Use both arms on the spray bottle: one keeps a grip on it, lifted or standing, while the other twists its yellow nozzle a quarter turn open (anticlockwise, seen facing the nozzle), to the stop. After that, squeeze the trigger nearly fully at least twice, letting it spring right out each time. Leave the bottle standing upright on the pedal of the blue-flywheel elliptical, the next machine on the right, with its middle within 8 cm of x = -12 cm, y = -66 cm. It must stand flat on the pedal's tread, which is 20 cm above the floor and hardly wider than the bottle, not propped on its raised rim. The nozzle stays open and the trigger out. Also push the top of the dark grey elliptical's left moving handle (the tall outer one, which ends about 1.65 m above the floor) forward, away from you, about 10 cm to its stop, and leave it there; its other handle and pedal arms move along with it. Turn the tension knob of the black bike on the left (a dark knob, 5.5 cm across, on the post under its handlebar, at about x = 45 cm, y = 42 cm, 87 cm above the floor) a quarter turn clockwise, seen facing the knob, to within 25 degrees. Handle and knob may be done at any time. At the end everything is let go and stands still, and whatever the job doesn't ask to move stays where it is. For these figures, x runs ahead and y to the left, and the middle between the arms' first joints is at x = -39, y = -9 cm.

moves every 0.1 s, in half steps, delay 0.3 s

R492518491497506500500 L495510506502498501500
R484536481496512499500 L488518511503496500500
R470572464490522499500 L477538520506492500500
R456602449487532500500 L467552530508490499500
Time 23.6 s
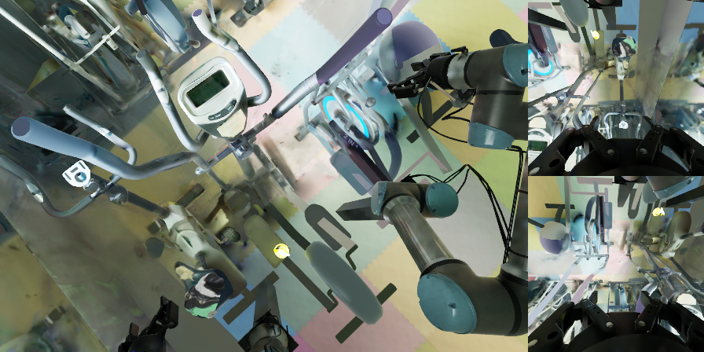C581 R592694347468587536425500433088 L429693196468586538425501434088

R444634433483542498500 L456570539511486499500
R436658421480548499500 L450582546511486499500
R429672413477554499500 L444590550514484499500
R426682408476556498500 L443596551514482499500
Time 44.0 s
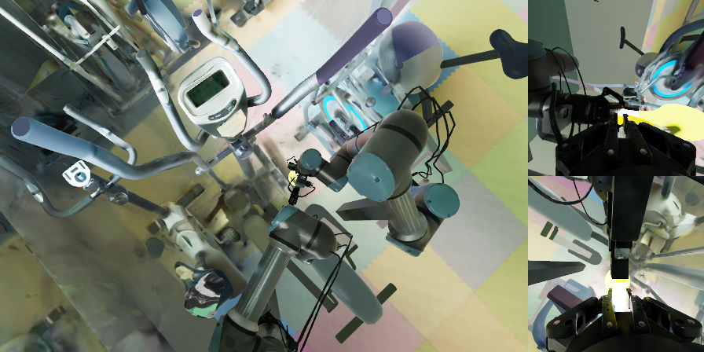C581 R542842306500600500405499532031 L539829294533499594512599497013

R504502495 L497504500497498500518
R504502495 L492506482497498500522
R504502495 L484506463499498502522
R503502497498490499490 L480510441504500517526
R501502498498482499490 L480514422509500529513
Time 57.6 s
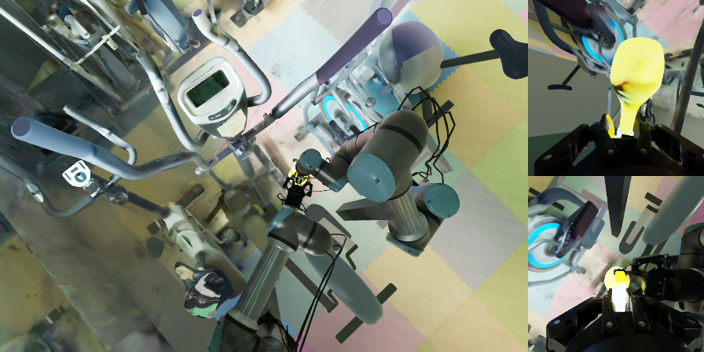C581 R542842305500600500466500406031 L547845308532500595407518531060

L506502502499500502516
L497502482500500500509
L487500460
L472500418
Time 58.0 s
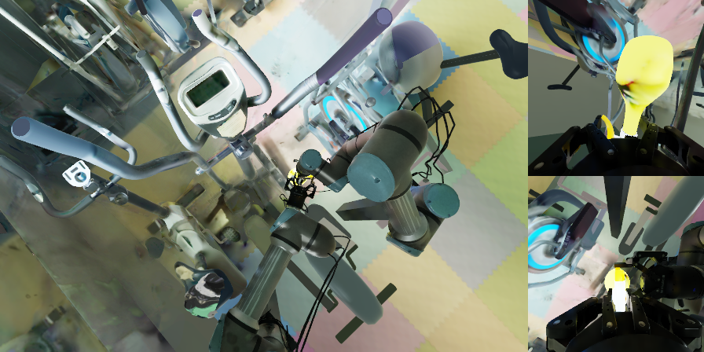C581 R542842305500600500466500406031 L549845308532500595407518531085

L460498384
R512500508500502500490 L432486355499496502500
R524500515500504500490 L408474337497494503500
R546500529500508500490 L379448349497488503494
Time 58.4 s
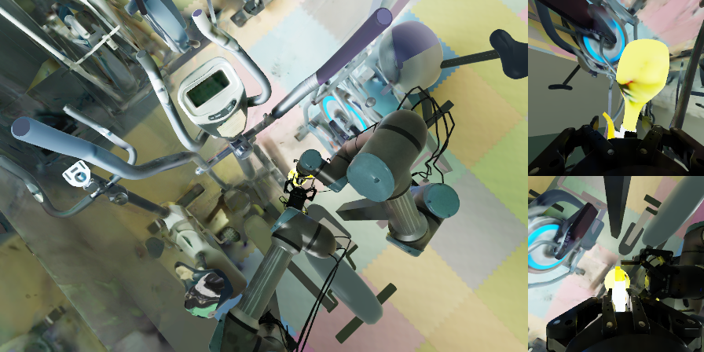C581 R542842305500600500466500406031 L547844302532500595407518531088

R564502542500512500490 L358424365496484505494
R585504554500516500490 L340400400495478503490
R600506565500518500490 L329380430495474503490
R612512569500520500490 L323368451495472503489
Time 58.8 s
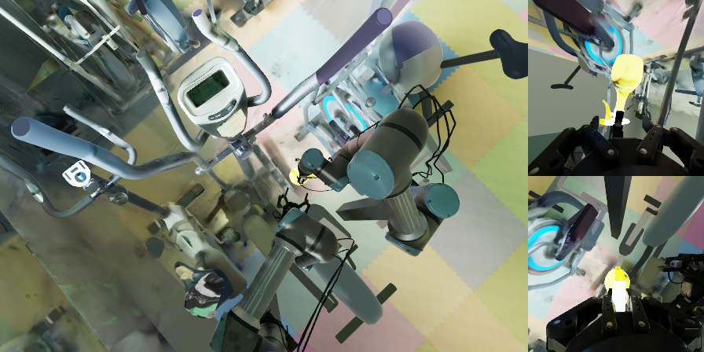C581 R546842307500600500464500407031 L535841283529501596406517528088

R618516572500520500490 L319362466493470505491
R620522571500520500490 L319360472495470506489
R620526571500520500490 L319358477495470506490
R620534571500520500490 L322354477495470506489
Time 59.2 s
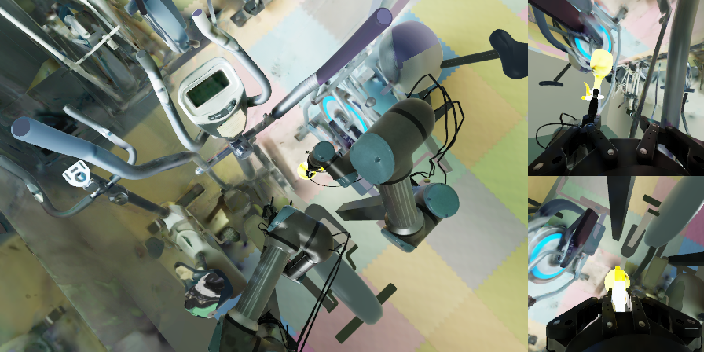C581 R558843315500600500457500410031 L515826276518503598403516518078

R620538571500520500490 L325350477493470505491
R618546572500520500490 L331346479493470505490
R615552569500520500490 L335340477493470505492
R613558568500518500490 L344332477493470505491
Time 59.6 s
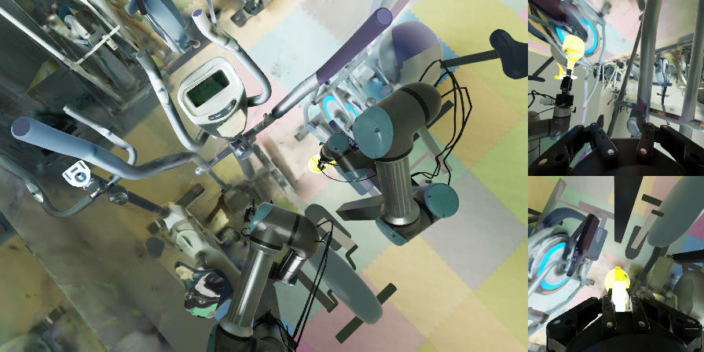C581 R572847324500600500450500414031 L493809273506506600401514505068

R610566565500516500490 L349328476493470505493
R607574563500516500490 L358320476493472505492
R603580562500514500490 L365316476493472505493
R598588558500514500490 L373310476493472505493
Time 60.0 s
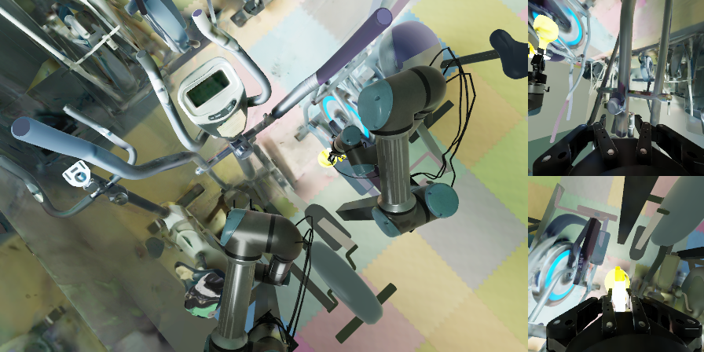C581 R586853332500600500443500418031 L474789271493508599401512492060

R595594555500514500490 L379308475493472505493
R590602548500512500490 L386302473495472506493
R586606544500512500490 L390300474496472505494
R584612537500512500490 L399296474496472505494
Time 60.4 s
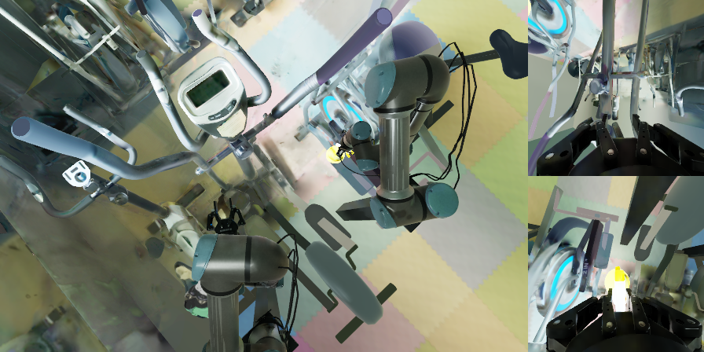C581 R598863339500600499438500421031 L458766269481511598403510480053

R581616532500512500490 L406292475495474503495
R577620524500510500490 L411290474495474503495
R574624518500510500490 L416286475493474505495
R569628512501510498490 L420284476495474503495
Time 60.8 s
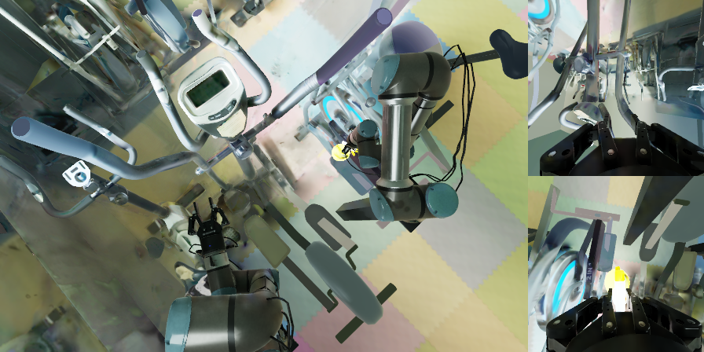C581 R608876345500600499434500425031 L445742266470512595405508469047

R566630506501510498490 L423282476495474506495
R562630501501510498490 L426280476496474505495
R561632497500510500490 L429280476496474505500
R557632491500508500490 L426280482495476503495
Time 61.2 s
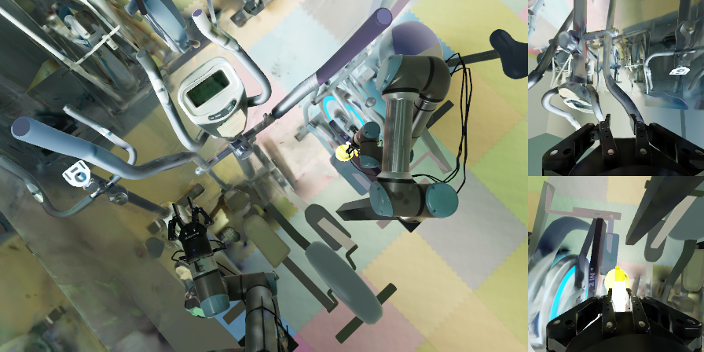C581 R617891347500600500431500427031 L435717264460513591409506459043

R557634488500508500490 L424280485495476503500
R553634485500508500490 L416284502495478503500
R550634482502508501490 L410288515495480503500
R547628479502508501490 L401298539496482505500
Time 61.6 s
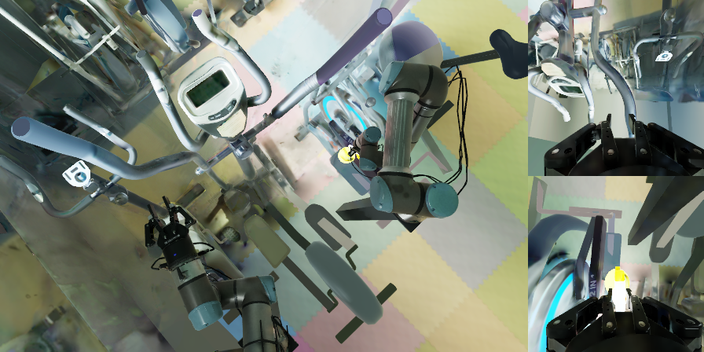C581 R624907346500600500428500430031 L426691262450514586414503449039

R542622478500506500490 L394308559497484503500
R535604480 L394332578497488503500
R528590482500504500490 L395354592499492502500
R522568487 L406384591
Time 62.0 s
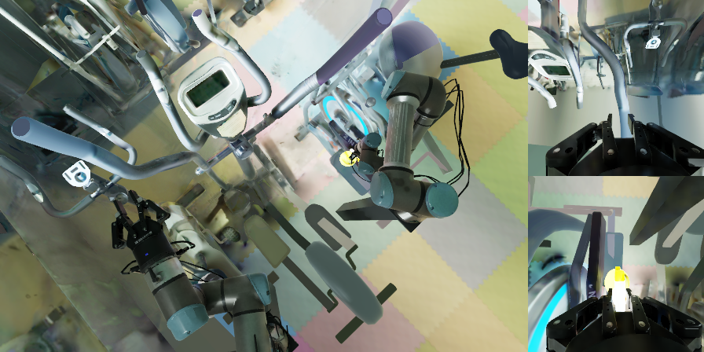C581 R630922344500600500426500432031 L415665265443515581418501442036

R516550490 L417408587
R510532495 L437434570
R507518498 L453456555
R503510500 L470474535
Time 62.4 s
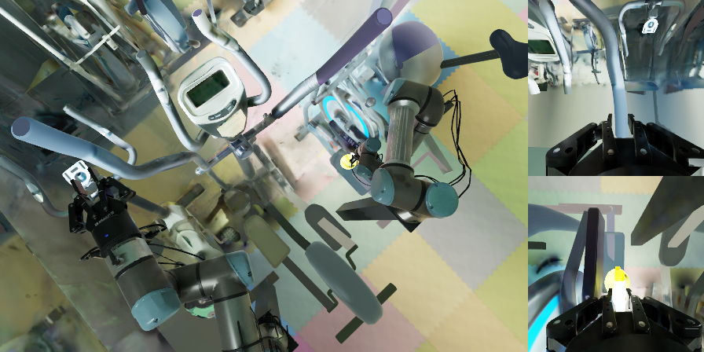C581 R634933342500600500425500433031 L402647276440515579420500440036

R503506500 L482486521
L491494513
L495498509
L498500506
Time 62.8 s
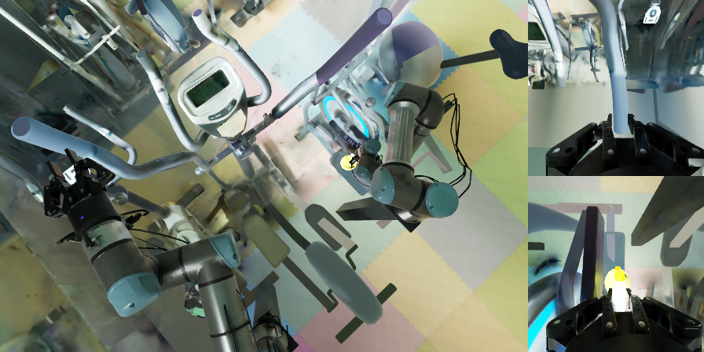C581 R634935341500600500425500434031 L398643281440515579420500439036

L499502504
hold
hold
hold
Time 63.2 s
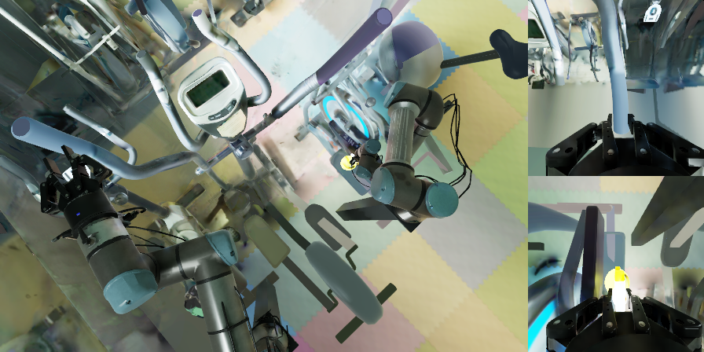C581 R634935341500600500425500434031 L397643282440515579420500439036

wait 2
R499502502 L491500508
R500506503 L481500516
R500512503 L474500525
R500518503498502499490 L466498531
R502524501 L468498528
R502528501498502496490 L471498525
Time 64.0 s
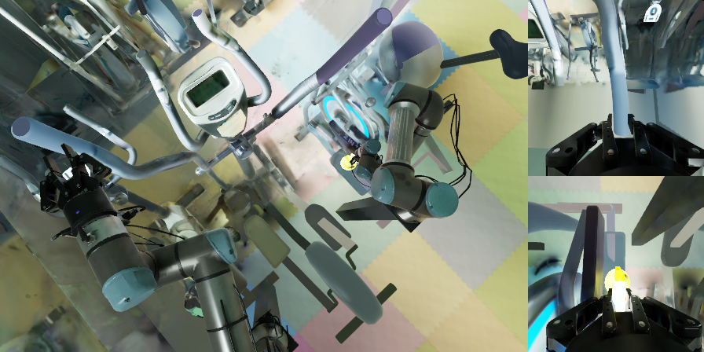C581 R634935342500600500425500434031 L396643283440515579420500440036

R503532503 L477500520
R503534503 L481500516
R503534503498500496490 L487500512
R503536503 L488500511
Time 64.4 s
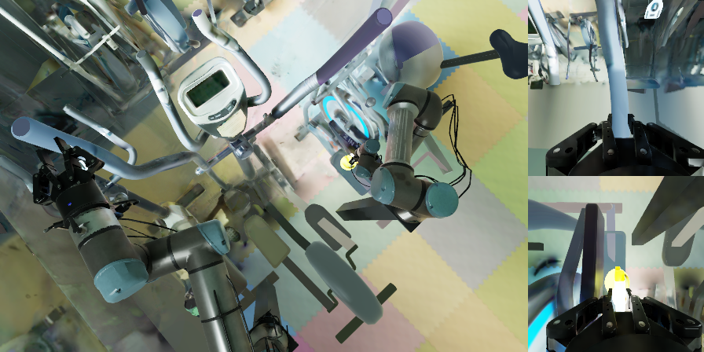C581 R635938342501600500425501434031 L393643286440515579420500440036

R502536501 L491500511
R502536501 L491500511
R502536501497500497490 L488500514
R502536501 L487500515
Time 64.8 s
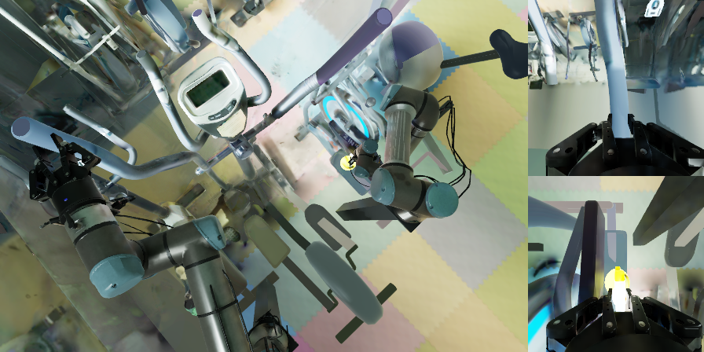C581 R635942343502600499425501434031 L391643288440515579420500440036

R502536501 L482500521
R502536501 L479502527
R500536500 L474502533
R500536500 L470504538
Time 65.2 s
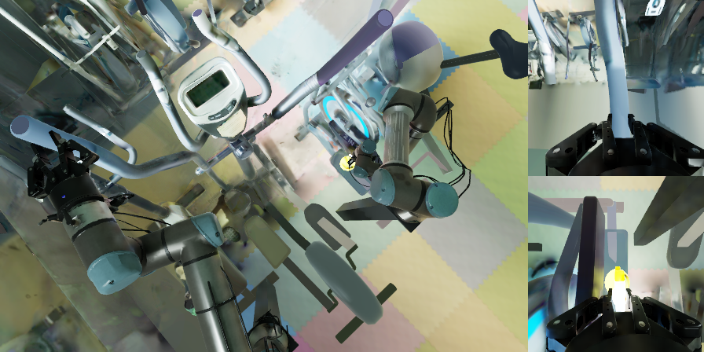C581 R635947343503600498425501434031 L390643290440515579420500440036

R500536500 L465506544
R501536498 L460506550
R501534498 L457508553
R500532497 L455508556
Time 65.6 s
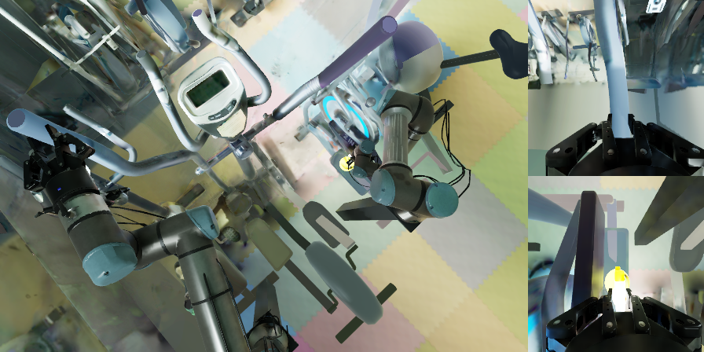C581 R635951343504600498425501434031 L386644294440515579420500440036

R500526497 L457510553
R500524497 L459510551
R498518499 L464510545
R500514500 L468510541
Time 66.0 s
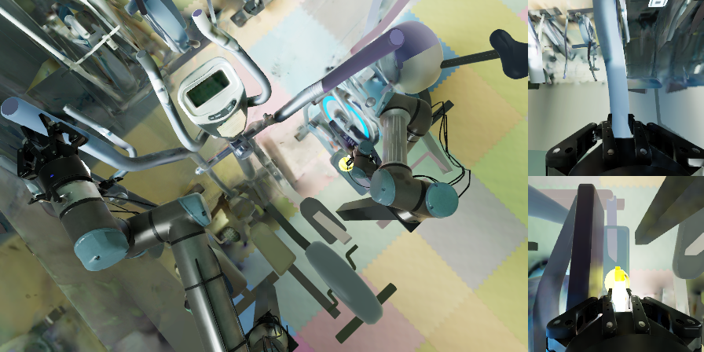C581 R635955343504600498425501434031 L382645300440515579420500440036

R500508500 L473508532
R501506498 L478506526
R500502497 L483504520
L487504515
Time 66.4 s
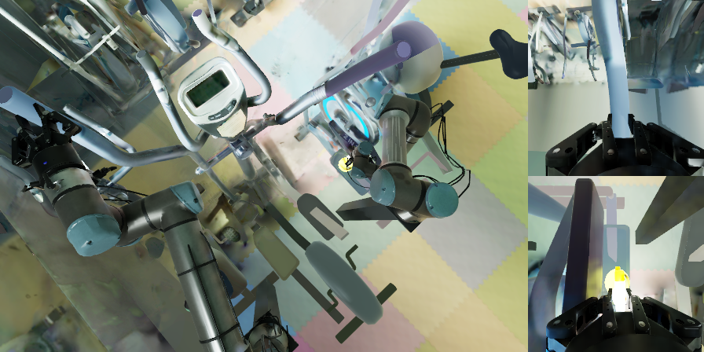C581 R635957343504600498425501434031 L378646305440515579420500440036

L489502509
L493502505
L495500503
hold
